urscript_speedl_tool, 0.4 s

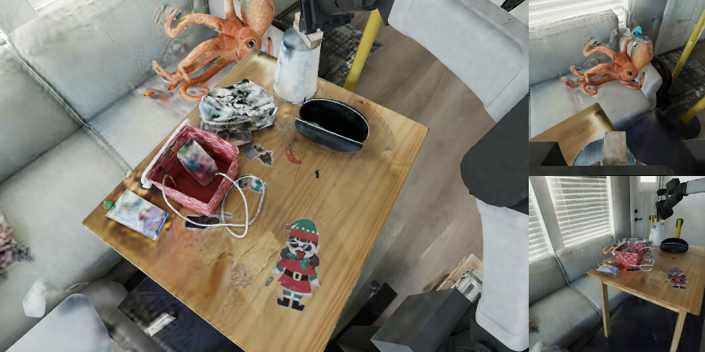R 98 379 534, -33 57 75, 92 0 40, 38. Camera 545, 1 89 45, 100 -1 0

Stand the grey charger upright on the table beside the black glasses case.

speedl(in_tool([-0.004, -0.002, 0.001, -0.02, 0.00, -0.01]), a=5)
rq_move(140)
